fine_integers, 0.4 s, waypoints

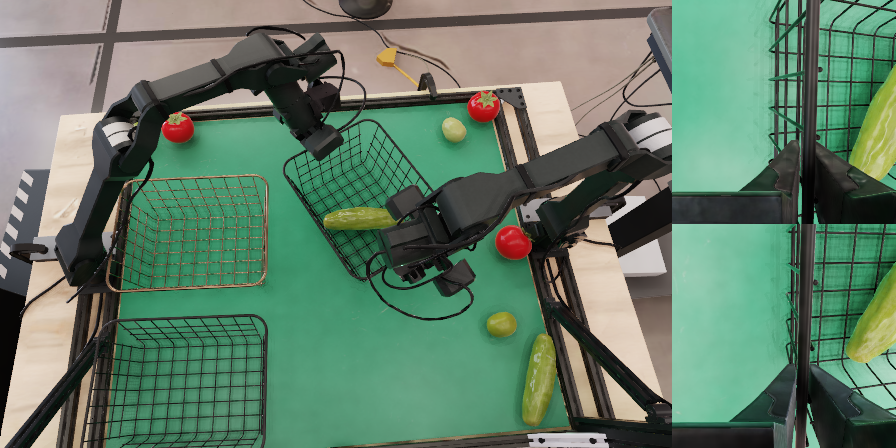R -34 -172 122, 20 8 -98, 86 46 21, 6. L 188 -10 110, -23 -37 -90, -81 -44 39, 4. Camera -278 -10 867, 37 -2 -93, -8 -100 -1
-3409,-17204,12195,15545,25687,2568,614,18798,-976,11046,23435,-13209,-315,370

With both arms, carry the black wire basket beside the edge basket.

-6780,-18733,19243,13538,26903,2671,0,12804,519,18247,24421,-11451,299,0
